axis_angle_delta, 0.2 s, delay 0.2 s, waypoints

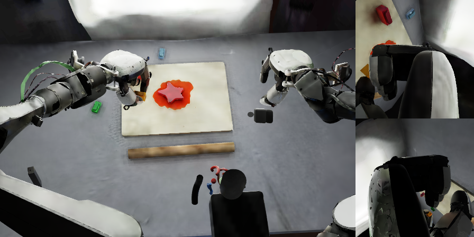R 434 -172 90, 9 74 -67, -99 14 1, 44, tips 43 107 70, 44 38 76, 27 74 5, 42 71 -8, 54 69 -23. L 438 152 81, -20 -29 -94, 92 -38 -8, 14, tips 4 -86 78, 2 -44 79, 20 -69 19, 39 -66 14, 58 -65 9. Camera -102 93 1013, 45 -3 -89, -7 -100 0

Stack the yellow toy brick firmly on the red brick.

right position: 0.1 0.0 0.1; rotation: 0.02 -0.76 -0.65 0.3; gripper: 4.9; thumb: 0.0 -0.1 0.0; index: 0.0 0.1 0.0
left position: 4.1 0.4 0.1; rotation: 0.19 -0.35 -0.92 4.3; gripper: 0.0; thumb: 0.0 0.0 0.0; index: 0.0 0.0 0.0
